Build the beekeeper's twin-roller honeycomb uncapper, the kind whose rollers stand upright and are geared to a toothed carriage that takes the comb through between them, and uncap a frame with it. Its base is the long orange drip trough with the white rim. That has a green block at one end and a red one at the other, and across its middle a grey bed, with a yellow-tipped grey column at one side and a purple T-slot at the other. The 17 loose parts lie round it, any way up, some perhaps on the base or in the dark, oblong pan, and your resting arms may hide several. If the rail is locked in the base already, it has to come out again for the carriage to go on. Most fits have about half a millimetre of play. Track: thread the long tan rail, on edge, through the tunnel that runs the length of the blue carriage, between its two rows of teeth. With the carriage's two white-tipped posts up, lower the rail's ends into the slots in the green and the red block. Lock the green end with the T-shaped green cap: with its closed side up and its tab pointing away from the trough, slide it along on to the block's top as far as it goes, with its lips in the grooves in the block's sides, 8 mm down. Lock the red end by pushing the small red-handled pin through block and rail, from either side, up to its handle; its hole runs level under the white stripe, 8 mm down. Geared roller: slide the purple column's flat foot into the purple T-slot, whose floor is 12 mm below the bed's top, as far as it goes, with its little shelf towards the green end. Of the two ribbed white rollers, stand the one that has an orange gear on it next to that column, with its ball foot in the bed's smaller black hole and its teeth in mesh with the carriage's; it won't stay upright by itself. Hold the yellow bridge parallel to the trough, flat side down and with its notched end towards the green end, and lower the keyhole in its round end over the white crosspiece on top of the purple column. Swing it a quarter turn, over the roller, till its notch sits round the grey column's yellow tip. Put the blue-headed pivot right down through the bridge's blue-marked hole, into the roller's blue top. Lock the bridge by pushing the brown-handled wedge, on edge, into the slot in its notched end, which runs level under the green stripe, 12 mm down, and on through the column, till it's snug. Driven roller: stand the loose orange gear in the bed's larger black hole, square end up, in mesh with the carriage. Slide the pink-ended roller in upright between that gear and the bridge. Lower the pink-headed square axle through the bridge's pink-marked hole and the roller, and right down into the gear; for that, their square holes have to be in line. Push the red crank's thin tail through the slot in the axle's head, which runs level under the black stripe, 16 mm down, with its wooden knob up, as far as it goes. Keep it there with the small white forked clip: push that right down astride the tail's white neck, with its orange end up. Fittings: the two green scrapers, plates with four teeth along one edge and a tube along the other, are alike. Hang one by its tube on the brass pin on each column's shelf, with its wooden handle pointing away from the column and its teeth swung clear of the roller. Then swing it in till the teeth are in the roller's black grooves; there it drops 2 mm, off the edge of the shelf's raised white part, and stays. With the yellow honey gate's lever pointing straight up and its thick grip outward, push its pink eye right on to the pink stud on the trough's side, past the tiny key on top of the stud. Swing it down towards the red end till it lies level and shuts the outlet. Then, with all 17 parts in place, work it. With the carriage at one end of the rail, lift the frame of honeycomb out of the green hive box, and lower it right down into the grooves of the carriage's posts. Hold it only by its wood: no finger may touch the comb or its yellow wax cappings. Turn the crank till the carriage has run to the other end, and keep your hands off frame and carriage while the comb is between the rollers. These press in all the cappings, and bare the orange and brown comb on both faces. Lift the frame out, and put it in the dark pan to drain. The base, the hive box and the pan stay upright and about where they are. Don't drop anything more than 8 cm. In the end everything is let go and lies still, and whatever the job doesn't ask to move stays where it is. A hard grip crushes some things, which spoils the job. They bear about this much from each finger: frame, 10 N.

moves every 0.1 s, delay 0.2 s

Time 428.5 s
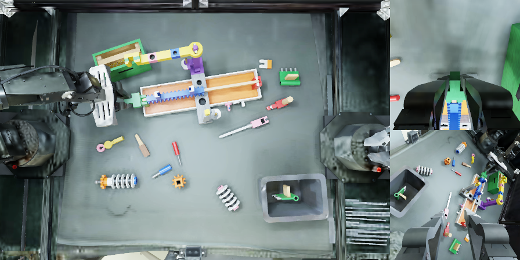C586 R569592246431572499451453573029 L450663284526597501514498401013

hold
L502499499
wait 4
L503500501500500500507
L505499502
L506499501
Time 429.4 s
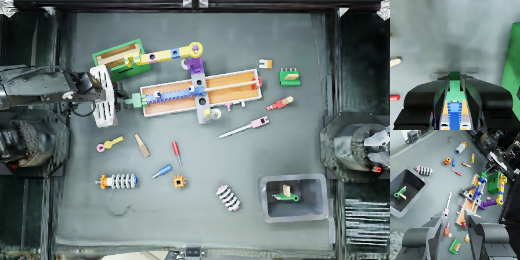C586 R569592246431572499451453573029 L450663283526597501514498401013

L507499501
L506499502
L505499502
L505499502
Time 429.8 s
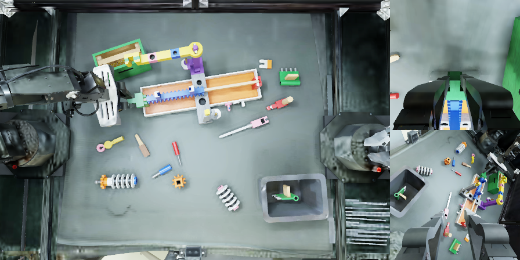C586 R569592246431572499451453573029 L452663284526597501514498401014

L504499501
L503499501
L502499501
hold
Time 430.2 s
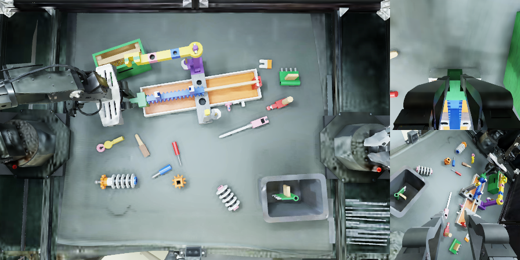C586 R569592246431572499451453573029 L454663284526597501514498401014

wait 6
L500500500
L500500500500500500515
L500500500500500500515
L499500500500500500509
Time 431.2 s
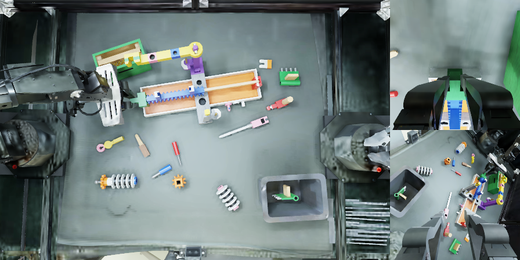C586 R569592246431572499451453573029 L454663284526597501514498401018

L498501499
L498501499
L497502498
R490495502503497497500 L493487498
R481489504505494494500 L489473497
R482488505504495494500 L490474498
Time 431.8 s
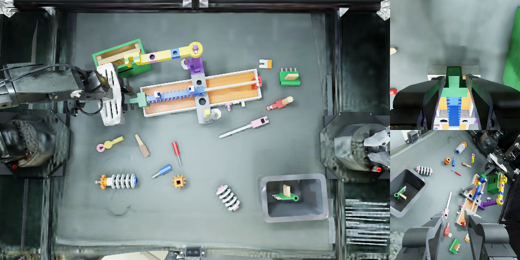C586 R568592246432573499449453572029 L454661284527596502514498401027

R479489506504495494500 L492471496500502499500
R475488506505493494500 L492466495501505498500
R471488506505492494500 L491460494502506497500
R479490505504495496500 L493472495501505498500
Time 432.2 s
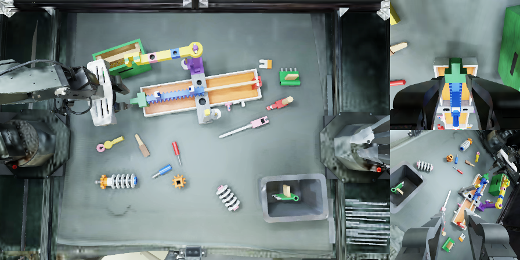C586 R561590247439579498439454564029 L452650283528596502512498401027

R478491505504494496500 L493473492502507497500
R473491505505492495500 L493470488503510496500
R467492506505491493500 L493463485504512494500
R478493504504494496500 L495476488503509496500
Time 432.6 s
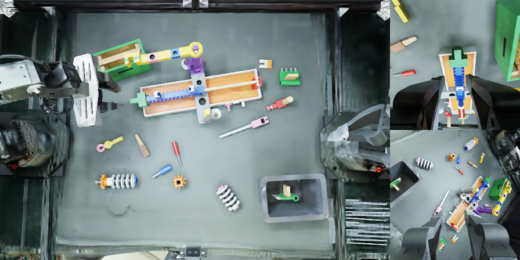C586 R552588249446584497430457557029 L450639281533594503504501400027

R476495504504493497500 L494476487503509496500
R470496504505491496500 L491472485504512495500
R466498503505490494500 L490469483504513495500
R465500502505490494506 L488471483504513494500
